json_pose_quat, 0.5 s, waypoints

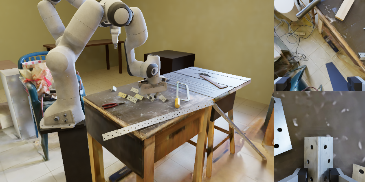R 527 -157 18, 1 -1 -100, 100 9 1, 27. L 404 369 290, 0 0 -100, -28 -96 0, 77. Camera 42 -1251 521, 30 88 -36, 95 -32 0
{"right": {"position": [0.527, -0.157, 0.018], "rotation": [0.005, 0.674, 0.739, 0.001], "gripper": 0.027}, "left": {"position": [0.404, 0.369, 0.290], "rotation": [0.001, -0.990, 0.139, 0.001], "gripper": 0.077}}

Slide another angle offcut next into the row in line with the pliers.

{"right": {"position": [0.521, -0.104, -0.001], "rotation": [-0.001, 0.603, 0.798, -0.001], "gripper": 0.028}, "left": {"gripper": 0.078}}
